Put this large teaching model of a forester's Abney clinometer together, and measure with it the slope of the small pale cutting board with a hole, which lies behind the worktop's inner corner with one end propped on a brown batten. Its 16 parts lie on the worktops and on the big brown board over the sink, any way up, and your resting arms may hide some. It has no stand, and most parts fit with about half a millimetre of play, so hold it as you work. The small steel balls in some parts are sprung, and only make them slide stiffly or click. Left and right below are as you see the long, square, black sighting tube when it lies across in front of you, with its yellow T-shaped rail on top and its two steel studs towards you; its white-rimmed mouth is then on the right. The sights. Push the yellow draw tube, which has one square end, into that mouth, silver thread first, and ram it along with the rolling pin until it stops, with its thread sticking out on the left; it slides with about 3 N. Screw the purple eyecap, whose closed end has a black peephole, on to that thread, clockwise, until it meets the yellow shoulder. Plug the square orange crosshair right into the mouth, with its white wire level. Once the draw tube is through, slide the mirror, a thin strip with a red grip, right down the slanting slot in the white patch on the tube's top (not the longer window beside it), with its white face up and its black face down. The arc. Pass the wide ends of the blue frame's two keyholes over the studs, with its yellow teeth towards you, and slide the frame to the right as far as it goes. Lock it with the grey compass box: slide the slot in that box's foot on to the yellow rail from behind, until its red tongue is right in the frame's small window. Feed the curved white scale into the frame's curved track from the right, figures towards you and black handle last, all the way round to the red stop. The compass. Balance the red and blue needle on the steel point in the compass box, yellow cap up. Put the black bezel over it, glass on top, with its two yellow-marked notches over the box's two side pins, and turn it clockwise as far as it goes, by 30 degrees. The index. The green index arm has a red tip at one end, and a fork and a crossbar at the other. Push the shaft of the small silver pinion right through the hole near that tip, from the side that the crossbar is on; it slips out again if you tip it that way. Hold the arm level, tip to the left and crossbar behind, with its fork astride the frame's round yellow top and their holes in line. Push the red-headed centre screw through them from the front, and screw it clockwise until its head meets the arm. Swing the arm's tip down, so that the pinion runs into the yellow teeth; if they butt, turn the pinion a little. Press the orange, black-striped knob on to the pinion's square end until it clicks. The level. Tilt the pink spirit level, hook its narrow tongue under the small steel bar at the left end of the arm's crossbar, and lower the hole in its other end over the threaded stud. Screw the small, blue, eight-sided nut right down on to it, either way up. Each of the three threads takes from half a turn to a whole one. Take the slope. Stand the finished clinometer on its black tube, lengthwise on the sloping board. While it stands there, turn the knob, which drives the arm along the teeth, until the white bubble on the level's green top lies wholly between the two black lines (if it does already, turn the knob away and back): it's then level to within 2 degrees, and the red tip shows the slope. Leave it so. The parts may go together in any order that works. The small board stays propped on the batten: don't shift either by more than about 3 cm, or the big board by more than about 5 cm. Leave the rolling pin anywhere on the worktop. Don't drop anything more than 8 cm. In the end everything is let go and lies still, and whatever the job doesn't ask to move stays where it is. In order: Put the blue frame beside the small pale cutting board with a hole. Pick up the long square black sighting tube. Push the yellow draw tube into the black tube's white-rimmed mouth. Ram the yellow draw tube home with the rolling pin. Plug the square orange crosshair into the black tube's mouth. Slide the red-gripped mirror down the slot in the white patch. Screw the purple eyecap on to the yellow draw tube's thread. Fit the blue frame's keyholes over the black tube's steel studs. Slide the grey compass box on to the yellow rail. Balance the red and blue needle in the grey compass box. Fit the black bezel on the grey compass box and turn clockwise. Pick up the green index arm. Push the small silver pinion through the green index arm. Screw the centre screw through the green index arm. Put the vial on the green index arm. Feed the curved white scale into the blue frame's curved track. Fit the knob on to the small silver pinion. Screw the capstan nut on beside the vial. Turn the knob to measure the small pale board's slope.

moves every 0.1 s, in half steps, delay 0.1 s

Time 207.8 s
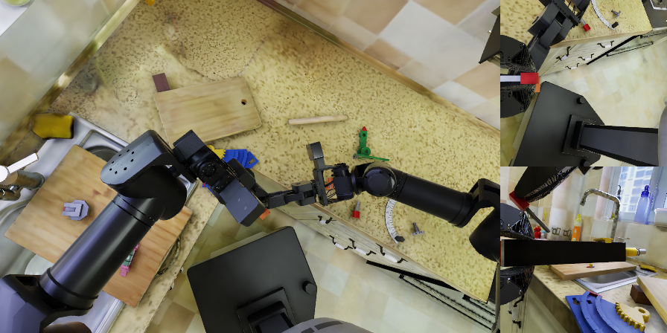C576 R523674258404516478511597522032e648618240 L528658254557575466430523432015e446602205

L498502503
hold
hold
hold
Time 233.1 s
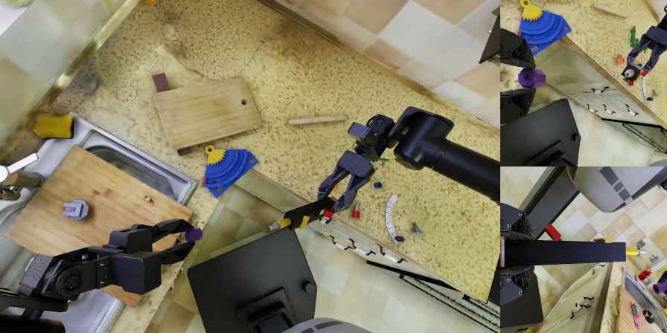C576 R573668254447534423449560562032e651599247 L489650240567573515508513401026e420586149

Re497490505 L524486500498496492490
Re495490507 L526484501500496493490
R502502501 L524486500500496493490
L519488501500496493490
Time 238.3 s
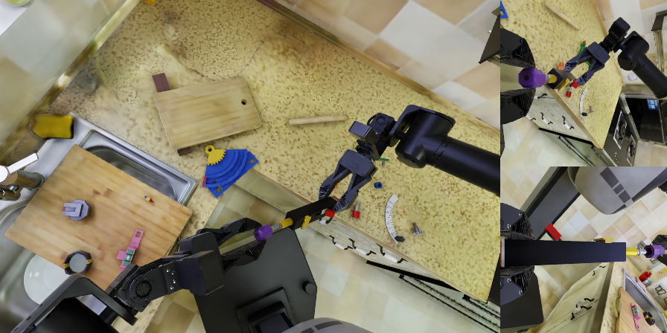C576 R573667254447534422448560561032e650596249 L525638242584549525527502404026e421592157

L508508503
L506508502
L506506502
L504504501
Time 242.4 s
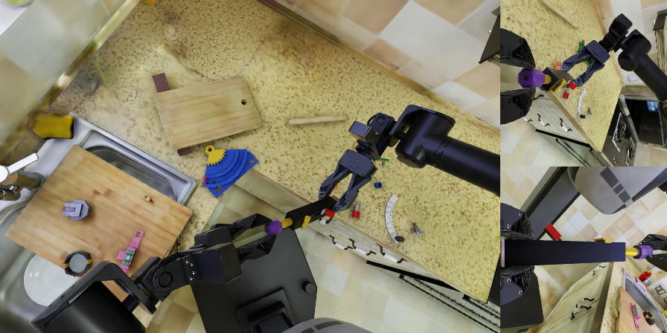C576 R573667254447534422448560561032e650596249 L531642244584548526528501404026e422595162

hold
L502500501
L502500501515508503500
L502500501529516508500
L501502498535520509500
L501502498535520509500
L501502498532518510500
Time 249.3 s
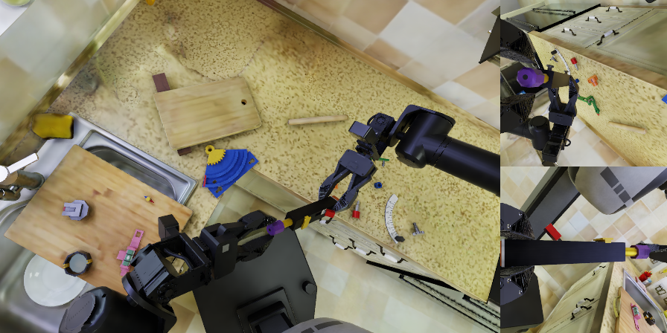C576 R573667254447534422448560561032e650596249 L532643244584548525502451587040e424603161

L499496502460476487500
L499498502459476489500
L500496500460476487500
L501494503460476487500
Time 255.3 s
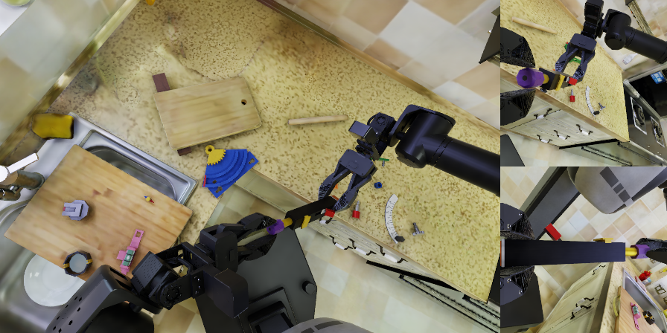C576 R573667254447534422448560561032e650596249 L532642244584548525503543410028e425607159

L497504501532518510500
L499504502532518510500e505514496
L497504501532518510500e506516499
L499502502533518508500
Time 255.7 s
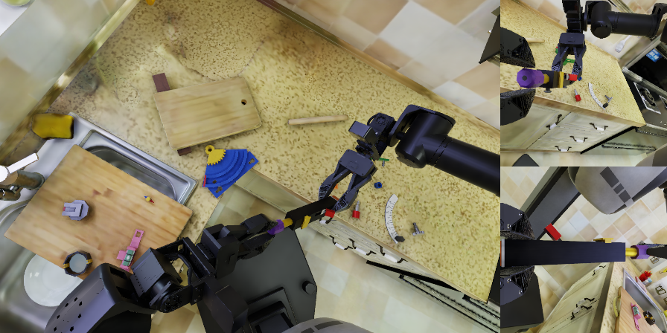C576 R573667254447534422448560561032e650596249 L532642244584548525489561421027e425608159

L499500502533518508500
L499500502532518510500
L499500502534520511500
L499500502536520511500
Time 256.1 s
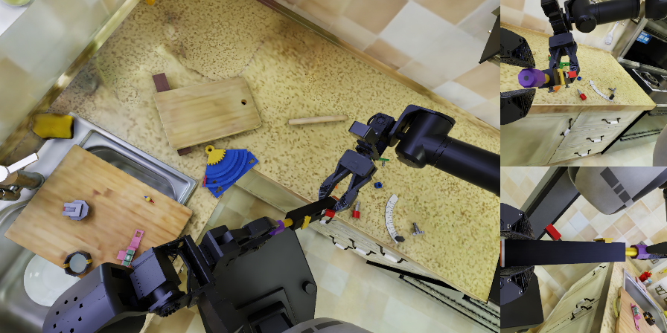C576 R573667254447534422448560561032e650596249 L532642244584548525474576441027e426609159

L499500502535520509500
L499500502534520511500
L501500503535520512500
L501498503536520511500
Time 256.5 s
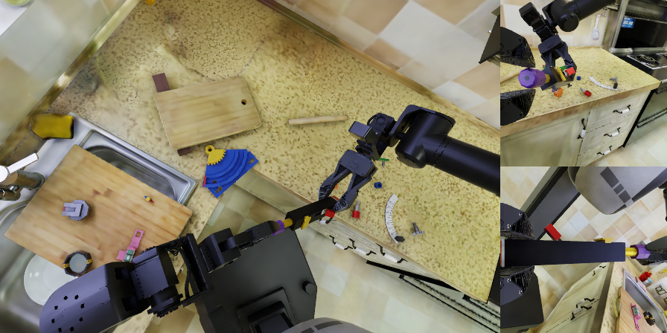C576 R573667254447534422448560561032e650596249 L532642244584548525460586470028e427610162

L499498502536520511500
L500498500538522512500
L500498500538522512500e506512512
L500498500538522512500e508512510
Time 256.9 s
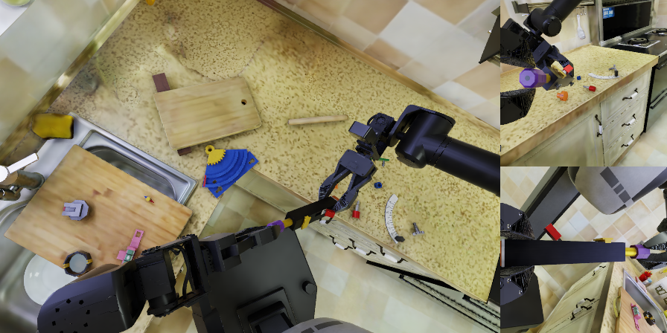C576 R573667254447534422448560561032e650596249 L532642244584548526451587497026e427610164

L500498500539522510500
L500498500541524511500
L500500500543526512500
L500498500546526515500
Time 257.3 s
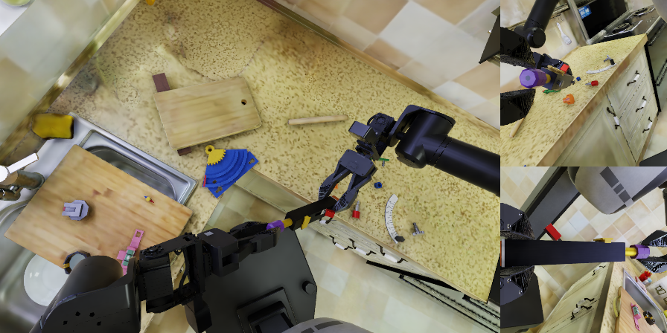C576 R573667254447534422448560561032e650596249 L532642244585547525447577535028e428612166

L500498500546524515500
L501498498543524515500
L501500498543526515500
L502500497546526515500
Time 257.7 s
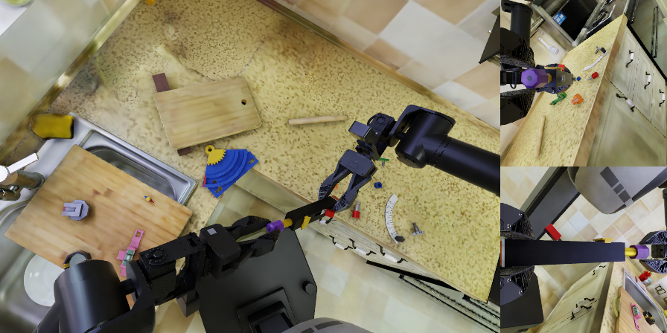C576 R573667254447534422448560561032e650596249 L532642245584547526448558563027e428612166

L499502497544526513500
L499502497543524515500
L498504496543524515500
L498506496544524513500
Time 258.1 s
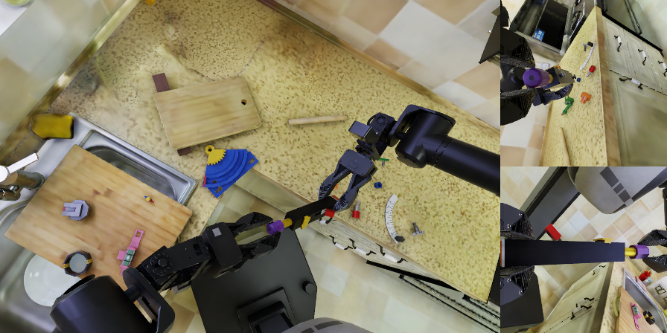C576 R573667254447534422448560561032e650596249 L533641245584547525458528587027e428612164

L498508496525514510500
L496510495504502505500
L497508498
L496508499e502508497
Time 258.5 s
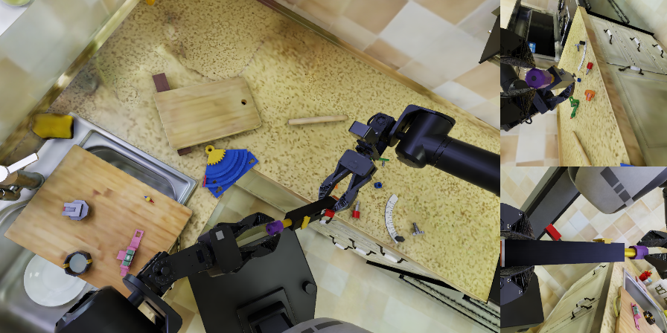C576 R573667254447534422448560561032e650596249 L533641244584547525465513593026e427611162

L496506499
L497506501
L497504501
L497504501
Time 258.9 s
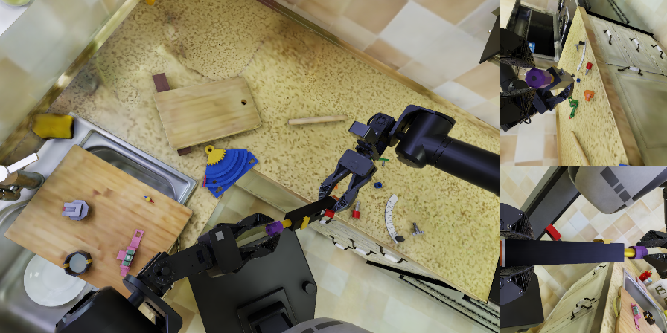C576 R573667254447534422448560561032e650596249 L533642244584547525465513593026e428612162

L497504501
hold
hold
hold
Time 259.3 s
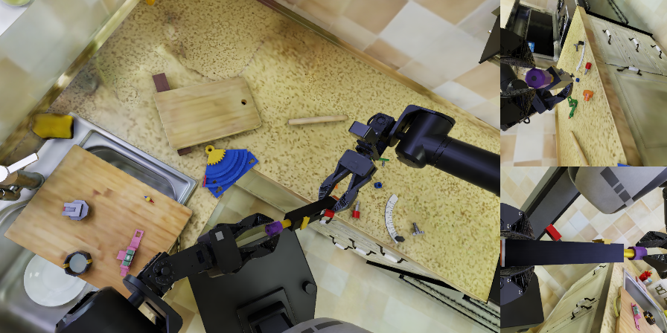C576 R573667254447534422448560561032e650596249 L533642244584548525465513593026e427612162

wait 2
L499500502512508504500
L499500502526514508500
L501500498529516508500
L502500494529518508500
L502502494529518508500
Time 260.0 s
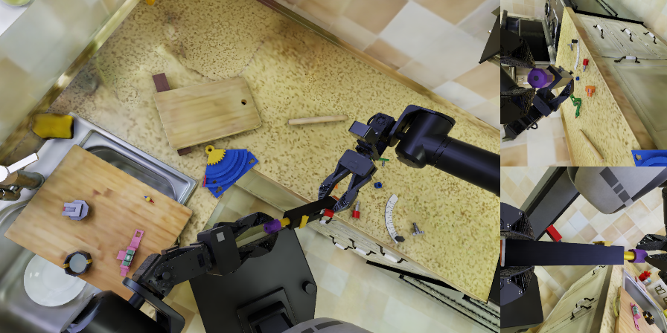C576 R573667254447534422448560561032e650596249 L532642245584548526475491596025e427612160

L501502496528518509506
L501504496514510505500
hold
L500502500500500500506
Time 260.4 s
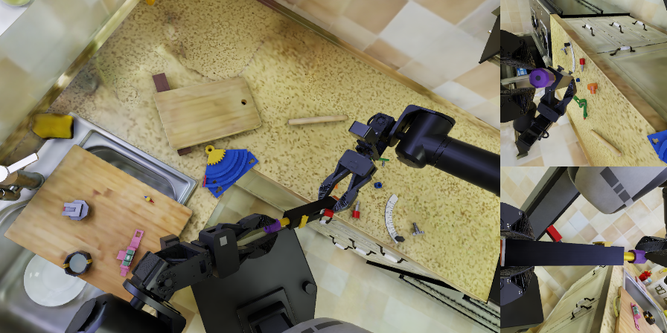C576 R573667254447534422448560561033e650596249 L533642244584548525483479596023e427612159

hold
hold
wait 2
L500500500512508504500
L500500500526516508500
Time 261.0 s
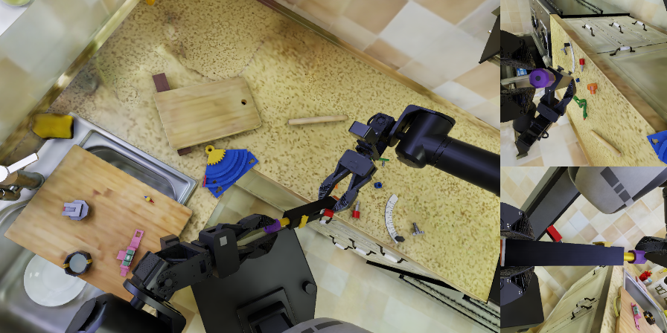C576 R573667254447534422448560561033e650596249 L533642244584548525484477596022e427612159

L498502499532518510500
L498502499530518509506
L498504499530518509500
L497504501530518509500
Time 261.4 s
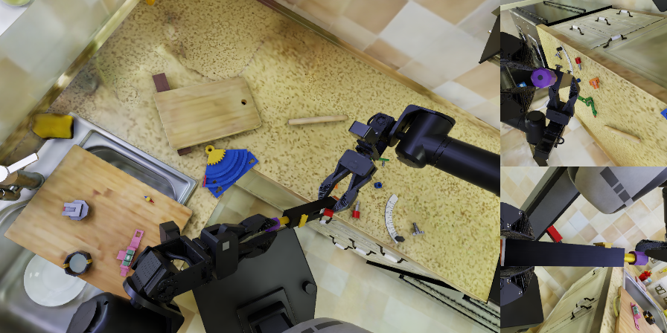C576 R573667254447534422448560561033e650596249 L533642244584547525498455589020e427612158

L498502499529518510506
L498502499531516512500
L500498500518510505500
L502498501504504501506
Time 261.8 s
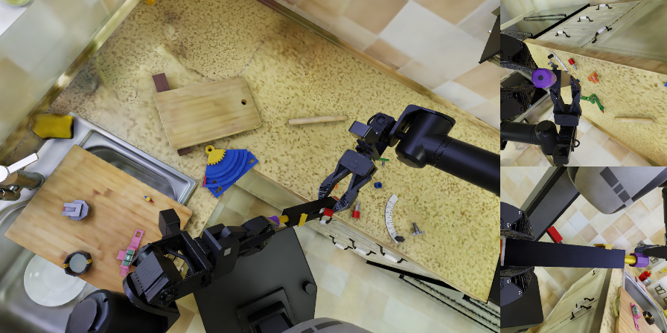C576 R573667254447534422448560561033e650596249 L533642244584548525512438577017e427612158

hold
hold
hold
hold
L500498500500500500522
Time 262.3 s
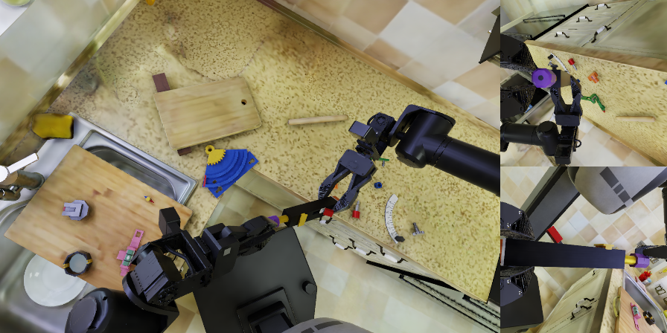C576 R573667254447534422448560561033e650596249 L532642244584548525513437577016e427612158

L500498500500500500522
L501498498501500498517
L502496497501500498506
L502498497
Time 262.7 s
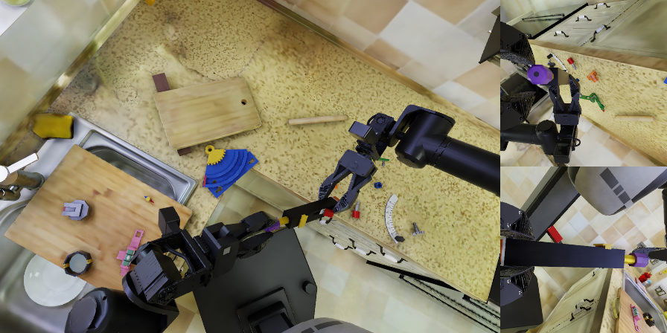C576 R573667254447533422448560561033e650596249 L532642245584548526512437577036e427612158

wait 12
L497506501499502497500
L493510503500502493500
L491516506498502492500
L494514505
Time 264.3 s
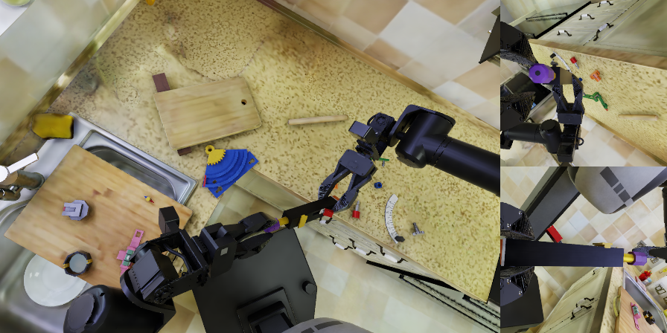C576 R573667254447534422448560561033e650596249 L532643244586545525511436576036e427613158

L494516505496500495500
L493514503497502493500
L496514502e499496504
L499508502483492493500e496490502
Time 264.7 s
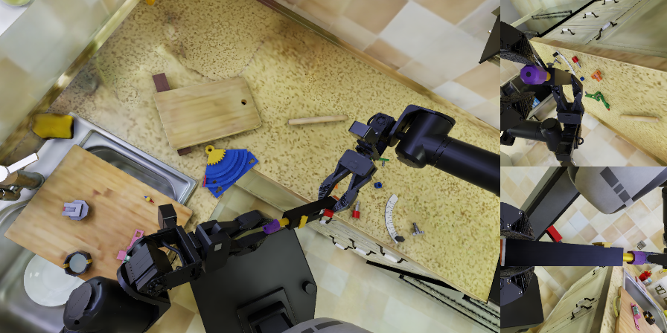C576 R573667254447534422448560561033e650596249 L531645245588541523509437577036e428614158

L498504499467486492500
L498504499462482491500
L501502498462484491500
L501500498462484491500
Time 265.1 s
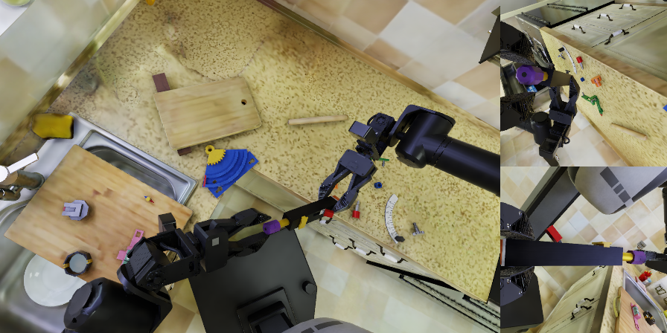C576 R573667254447534422448560561033e650596249 L530646245588541523497455589036e427613158

L500498500464484492500
L500498500464482492500
L499498502464482492500
L499498502465484491500
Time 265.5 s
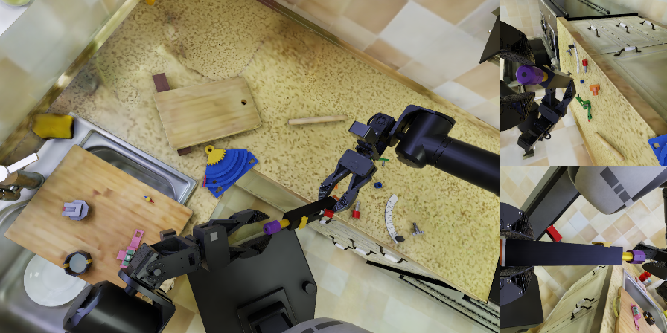C576 R573667254447534422448560561033e650596249 L531646245588541523483483597036e427611158

L501496503464484489500
L501498503479490495495
L501496503496498499495
L501498503502500501492
